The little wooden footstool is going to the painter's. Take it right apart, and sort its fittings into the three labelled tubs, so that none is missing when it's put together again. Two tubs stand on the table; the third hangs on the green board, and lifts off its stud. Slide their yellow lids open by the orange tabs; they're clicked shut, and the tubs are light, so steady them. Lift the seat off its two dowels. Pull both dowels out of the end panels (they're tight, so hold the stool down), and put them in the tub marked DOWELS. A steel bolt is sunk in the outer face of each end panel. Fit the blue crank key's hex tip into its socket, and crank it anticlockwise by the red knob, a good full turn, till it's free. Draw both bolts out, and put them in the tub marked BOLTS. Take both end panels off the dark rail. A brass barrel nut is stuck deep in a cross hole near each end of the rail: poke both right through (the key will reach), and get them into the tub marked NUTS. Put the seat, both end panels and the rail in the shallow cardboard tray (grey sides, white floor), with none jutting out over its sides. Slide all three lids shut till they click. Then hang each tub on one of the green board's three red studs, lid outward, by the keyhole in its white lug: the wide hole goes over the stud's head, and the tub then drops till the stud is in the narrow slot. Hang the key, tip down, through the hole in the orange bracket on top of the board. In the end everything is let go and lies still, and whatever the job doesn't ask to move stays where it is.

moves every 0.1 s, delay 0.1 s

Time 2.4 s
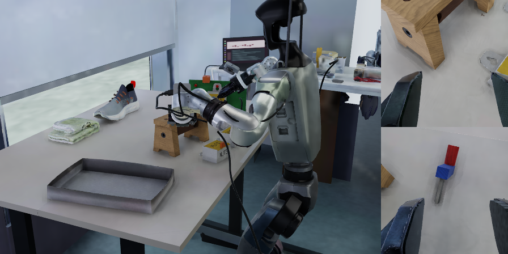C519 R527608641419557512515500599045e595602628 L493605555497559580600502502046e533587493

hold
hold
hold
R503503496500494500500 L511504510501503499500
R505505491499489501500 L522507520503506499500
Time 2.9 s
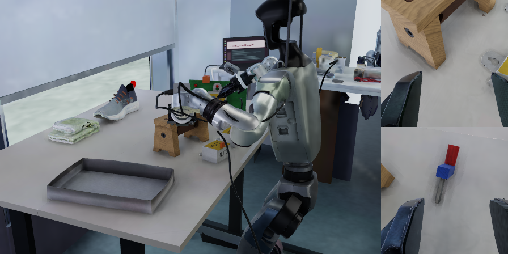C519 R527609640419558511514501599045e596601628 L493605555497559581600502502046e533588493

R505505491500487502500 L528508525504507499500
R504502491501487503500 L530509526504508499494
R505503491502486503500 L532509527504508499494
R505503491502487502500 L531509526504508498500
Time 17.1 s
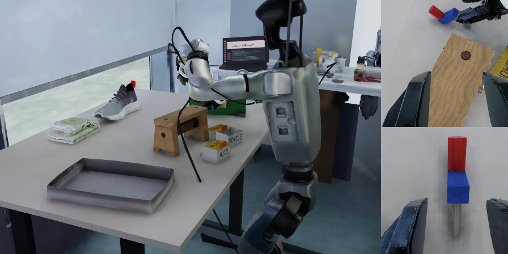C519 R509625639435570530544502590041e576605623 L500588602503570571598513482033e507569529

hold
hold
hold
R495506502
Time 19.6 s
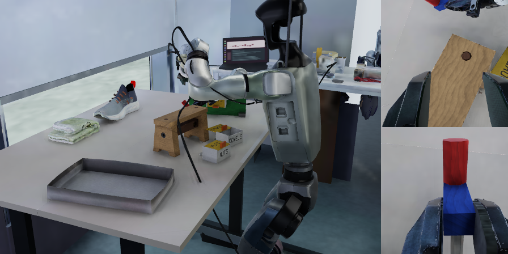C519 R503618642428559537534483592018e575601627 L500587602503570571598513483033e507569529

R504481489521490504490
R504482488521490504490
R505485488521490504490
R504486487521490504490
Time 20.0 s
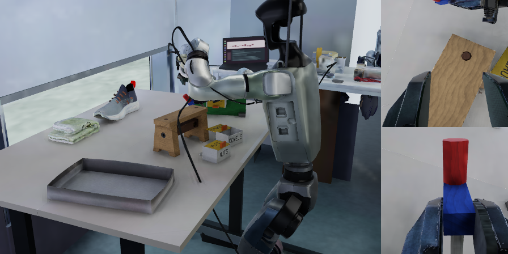C519 R505612639421546541523461589018e579600630 L500587602503570571598513483033e507569529

R505487486521490504490
R505488486521491504490
R505488485521491504490
R505489486521491504490
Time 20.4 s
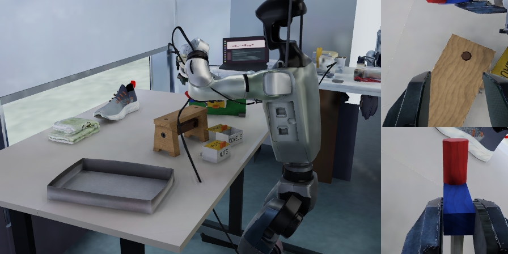C519 R507608634414532540515440579018e583597632 L500587602503570571598513483033e507569529

R505489486521491505490
R504489485521492505490
R503489484522492504490
R503488484522492504490
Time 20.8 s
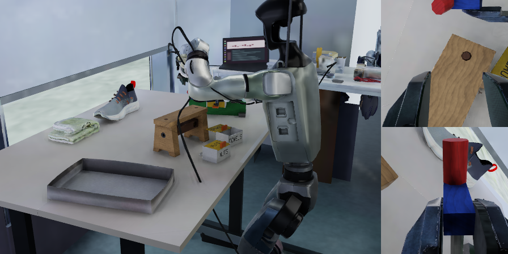C519 R508605629409519536509423563018e585594634 L500587602503570571598513483033e507569529

R502488485523493504490
R502489484522493504490
R500488484522493504490
R500488484523493503490
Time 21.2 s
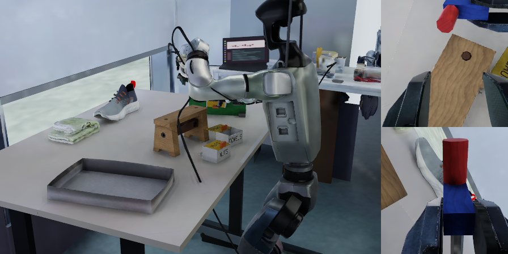C519 R508601623405506529507410542018e583591635 L500587602503570571598513483033e507569529

R499488484522493503490
R499491486519494503490
R500494489515495502490
R499495491512497502490
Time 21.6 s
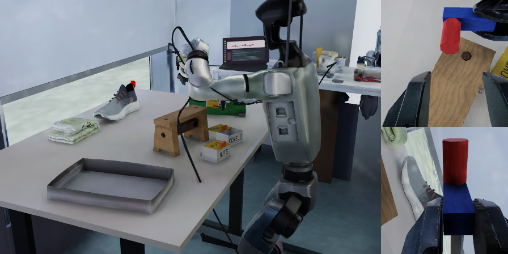C519 R507597617402497520507402520018e580588636 L500587602503570571598513483033e507569529

R499495492510497502490
R498495494509498502490
R499495494508498502490
R499495495508498502490
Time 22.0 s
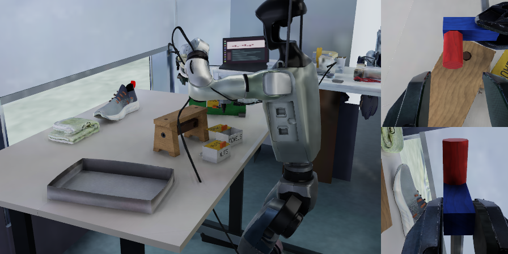C519 R507595614401494515507401510018e577586636 L500587602503570571598513483033e507569529

R498495494507498502490
R499496496505499502490
R499497499503500502490
R500497501
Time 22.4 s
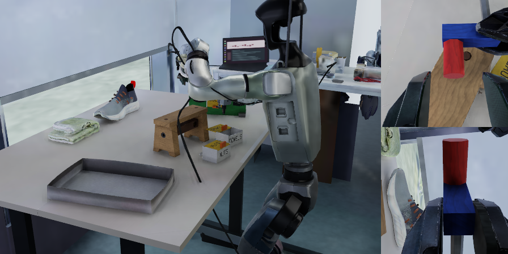C519 R506594612401493512508400503018e575585636 L500587602503570571598513483033e507569529

R499496501
R499496501
R499496502
R500497502
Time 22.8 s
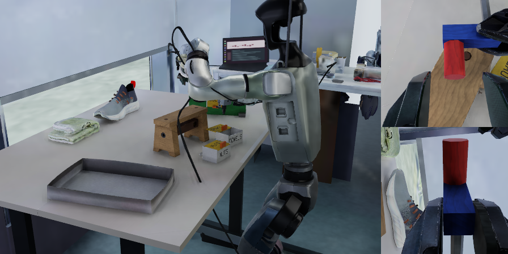C519 R506594612401492511508400503018e575585636 L500587602503570571598513483033e507569529

R500498501
hold
hold
hold
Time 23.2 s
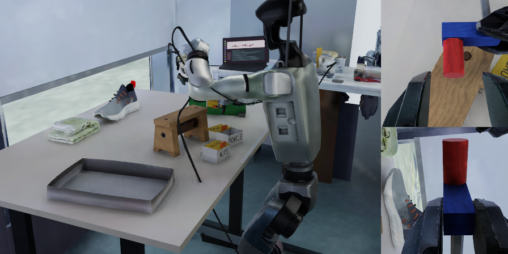C519 R506594612401491512509400502018e575585636 L500587602503570571598513483033e507569530

hold
L500507508500499500500
L499515516501498500500
L499516516
L498512511
L498507508
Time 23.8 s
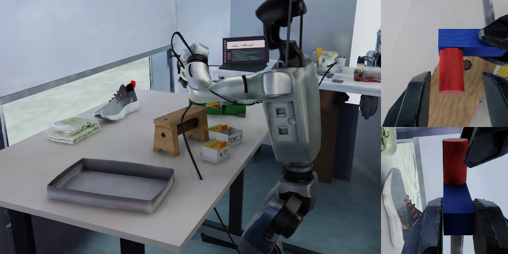C519 R506593612401491512509400502018e575585636 L500591606504569572598512483033e507572532

L499508507
L499506505
L499504502
L499502501499500500467
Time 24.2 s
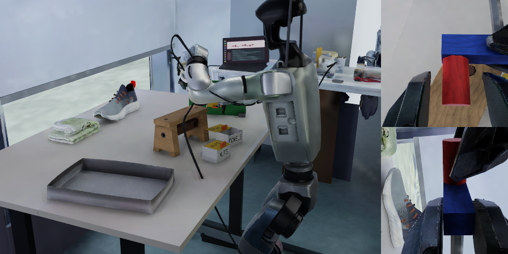C519 R506593612401491512509400502018e575585636 L500593609502569572598513484033e507573534

L500502500500500500467
L500502500500500500481
L500501500500500500483
L500501500500500500483
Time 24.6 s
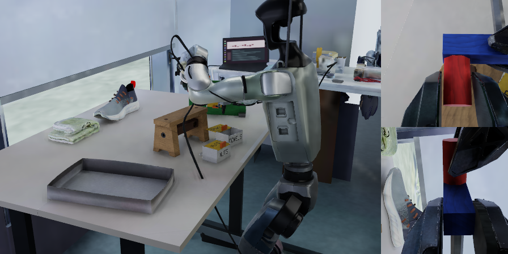C519 R506594612401491512509400502018e575585636 L500593609502569572598513484017e507573534

L500501500500500500483
R500500500500500500523
R500500500500500500523
R500501500500500500518
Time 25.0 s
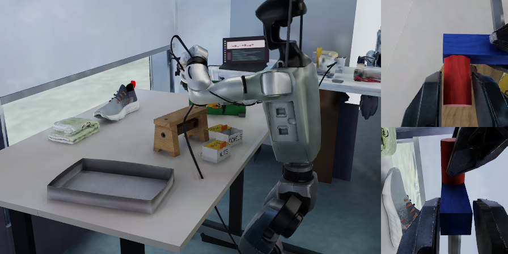C519 R506593612401491512510400502030e575585636 L500593609502569572598513484017e507573534

hold
hold
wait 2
R502504501
R504506501
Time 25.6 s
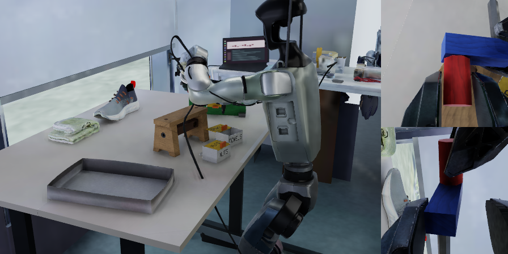C519 R506594612401490512510401502040e575585636 L500594609502569572598513484017e507573534

R506508500
R507508500
R512508499
R515508499
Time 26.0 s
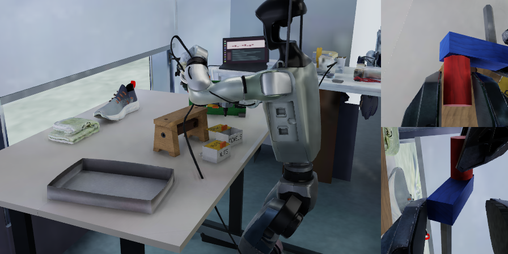C519 R508596612401491512510400502040e577587636 L500594609502569572598513484017e507573534

R516506498 L490499489503501501490
R515505498 L481498478506501503490
R513505498 L476497472509502504490
R500492502499501499500 L480495473509503504490
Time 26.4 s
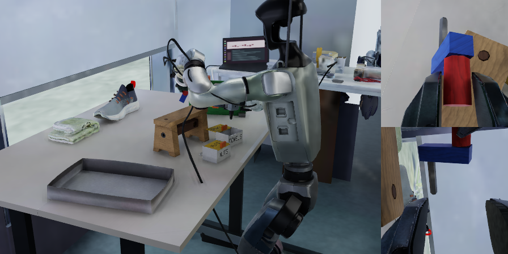C519 R513598611401490512510401502040e579588636 L495594603501567574598514486017e508574528

R486479505 L479493473509504505490
R478471508498502497500 L479493472509504505490
R476473510496502495500 L478494470508504505490
R476473510494502493500e492483503 L478494469507503505490
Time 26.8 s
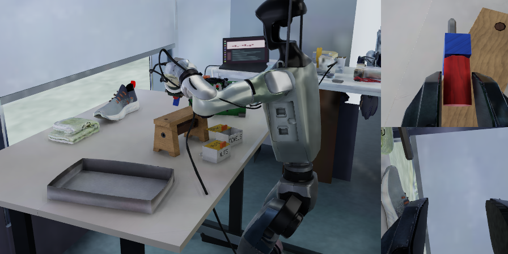C519 R509592612401490513511401502040e577585637 L488594594501560580597519485017e510576517

R475473510494501493500 L478494468507503505490
R479476509492501491500 L478496467506503505490
R482481508491500489500 L478497465506503506490
R485486508490499488500 L479497465505502506490
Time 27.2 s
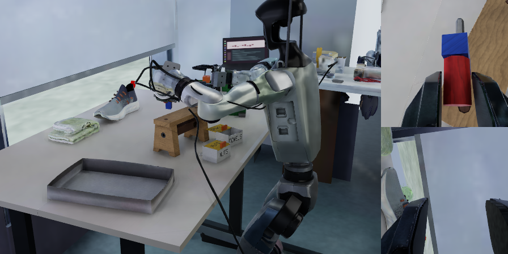C519 R500581615401500514501401510040e573578638 L480593582501554584595525483017e514577510

R490491506490499488510 L480499463504502507490
R495495504490499488510 L481501462503502507490
R498497502490499489505 L482503462503502507490
R500499502490498489507 L485507461501502507490
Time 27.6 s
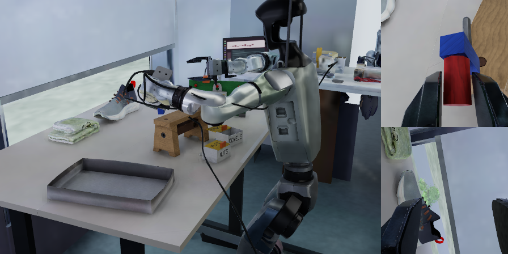C519 R498578616402515511487403521049e573573638 L473594569499550586592533481017e515578507

R502501502489498488507 L488511460500503508490
R502500501490498489500 L491513463499503507490
R505501500489498487507 L497518466497504508490
R507503500487497485507 L503522467495505509490
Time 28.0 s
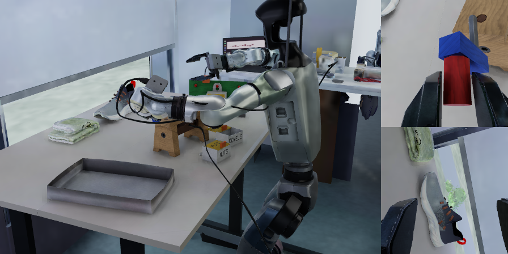C519 R498579616405530505473409531056e574570639 L469597557499550587589541478017e515580508

R509504499486497484510 L513528474492506509490
R509504498485497484507 L520532480490507508490
R506501498490498489500 L516521490493506506490
R507502499489498489506 L507505498498504504490
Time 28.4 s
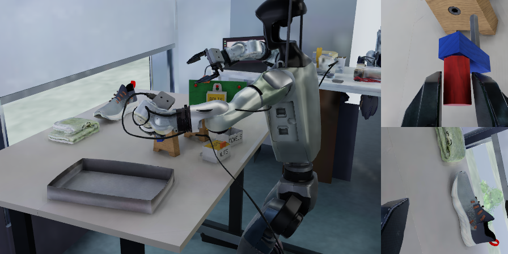C519 R502581615412547496456421542067e576568639 L474608548500558582583546468017e517583506

R508503499488497487506
R510504499485497485510
R510504498485497484507
R509505498484497484510 L501500498
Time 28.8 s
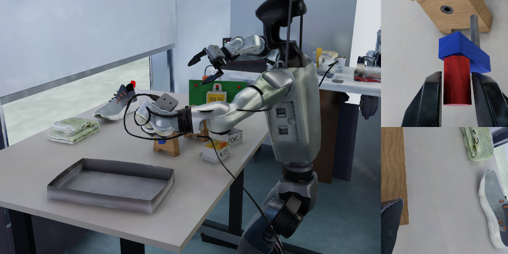C519 R504583614419558488444433549076e577566639 L475608548500558581581548465017e518583505

R508506500484497483507 Le500493497
R507511501484497483505 Le500493497
R507514501485497483500
R506521500485496483500
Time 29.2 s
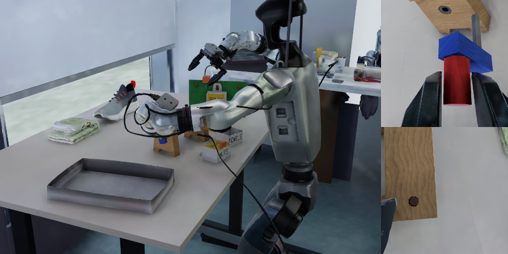C519 R508587614435571473430457557086e577565639 L475608548501559581581547464017e518582504

R504526501484496483500
R502532502485497485500
R501532503488498488500
R501528504491498491500
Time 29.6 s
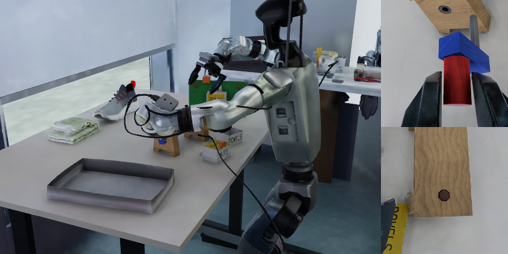C519 R509597614452576457421483559086e575568639 L475609548501559581581547465017e518582504

R500517503494499494500
R499513502495499496500
R499511501496499497500
R499511501496500497500
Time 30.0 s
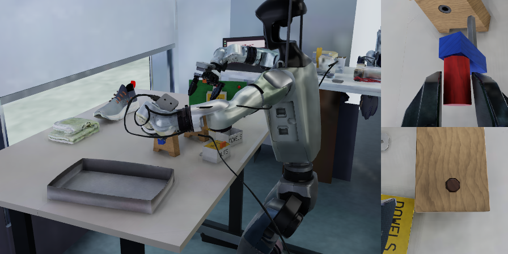C519 R510604615458577452419492558086e573572638 L475609548501559581581547465017e518581504

R500508501497500498500
R500506500497500498500
R499505500497499499500 Le500494499
R499505500497500499500 Le499494499
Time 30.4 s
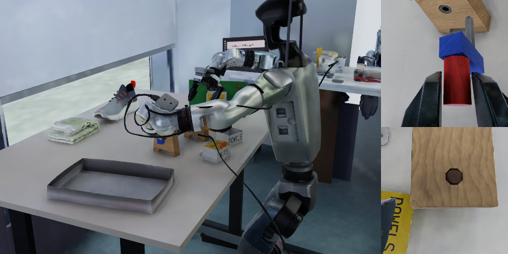C519 R510609616461577450419497558086e572574638 L475608548501558581581548465017e518581504

R499505500497500499500
R499504500497500499500 L501502500
hold
R499498500
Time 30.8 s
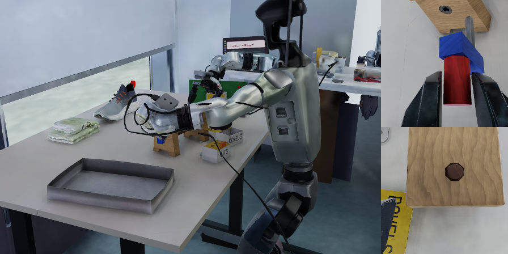C519 R510612616462577449419499558086e572575638 L475608548501558581581547465017e518580504

R500496499
R500496499
R500496498
R499496499
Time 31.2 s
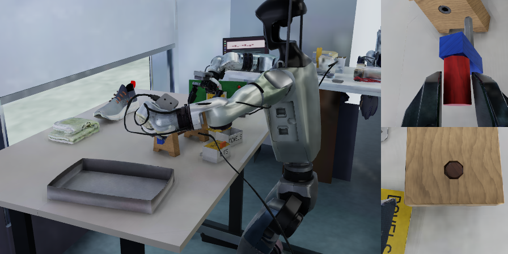C519 R510612616463577449419499558086e572575638 L475609548501559581581547465017e518580504

R499496499
R499497500
R499497499
R499497499
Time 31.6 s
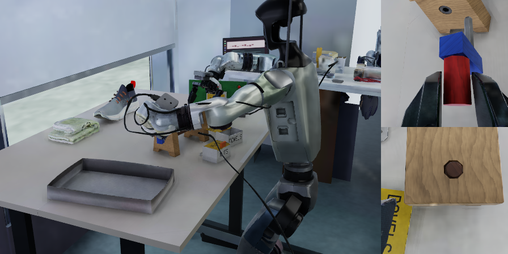C519 R510612616463577448419500558086e572575638 L475608548501559581581547465017e518580504

R499498500
hold
hold
hold
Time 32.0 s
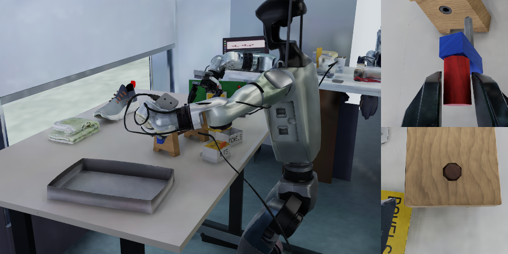C519 R509612616462577448419500558086e571575637 L475608548501559581581547465017e518580504

hold
R499506496
R497513492500499499500
R496519489
R496521489500498499500
R498516495
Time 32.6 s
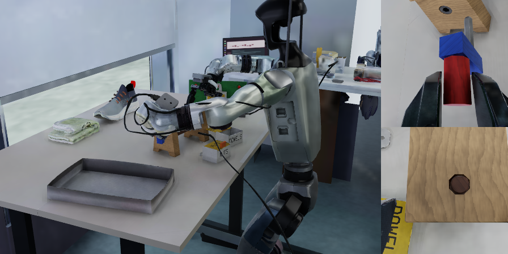C519 R508614613463576446418501557086e570577637 L475608548501559581581547465017e518580504

R498512497
R498510498
R498511496
R498511496
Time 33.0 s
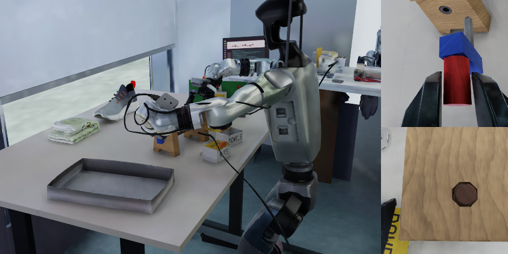C519 R507618611463575445418501557086e569579636 L475608548501559581581547465017e518580504

R499509498
R500507500
R501506500501500499460
R502505500501500499460
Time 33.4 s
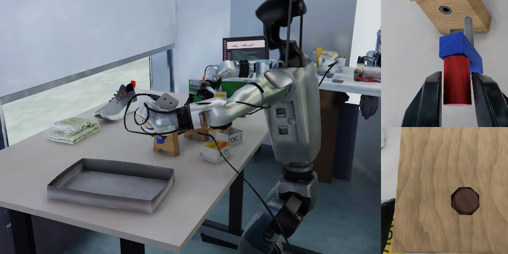C519 R506619610463576446418501557086e568580635 L475608548501559581581547465017e518580504

R502505499501500499460
R502505499501500499460
R502505499501499499460
R502503500501495499490
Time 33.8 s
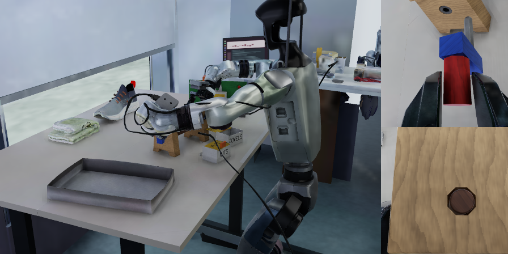C519 R506619611463576446418500557073e568580635 L475608548501559581581547465017e518580504

R501502502501491499490
R500502504501489499490
R500502506501488499490
R499502508501488499490
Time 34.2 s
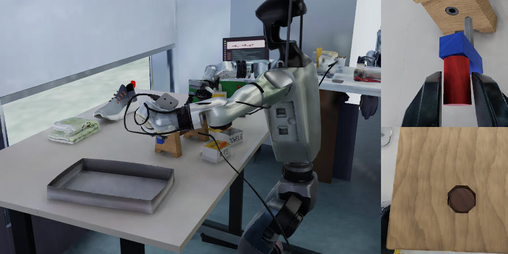C519 R506619610469575442412500548073e566580634 L475608548501559581581547465017e518580504

R499502508502489499490
R499502508502489500490
R499502507502488500490
R500502506502492500490
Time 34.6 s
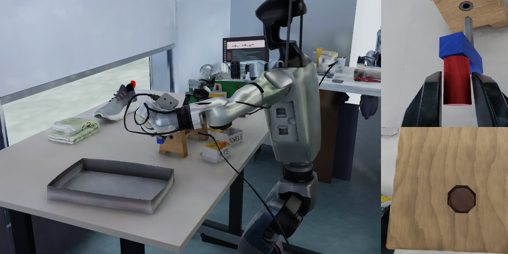C519 R505619611478575438406500535073e561580632 L475608548501559581581547465017e518580504

R500502507502497500490
R501503505
R500504505
R501504504
